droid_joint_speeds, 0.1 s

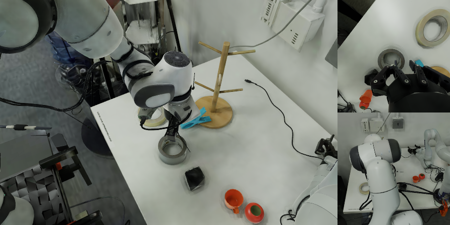R joints 19 34 -11 -122 16 155 36, 560 59 66, 0 0 -100, 65 76 0, 47. Camera 288 -407 865, 29 55 -78, 88 -47 0

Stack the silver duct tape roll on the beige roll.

[-0.01, -0.01, 0.00, -0.01, -0.01, 0.00, 0.00, 0.47]
